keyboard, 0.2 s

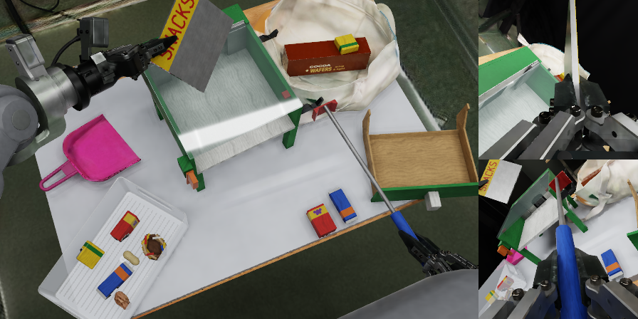R 268 794 201, -58 26 77, 73 58 36, 17. L -109 678 494, 71 27 65, 65 -60 -46, 5. Camera 979, 0 92 39, 100 0 0

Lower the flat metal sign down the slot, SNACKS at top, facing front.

R> a4 w28 x17 L> d4 r4 w11 i1 e4 j4 x5
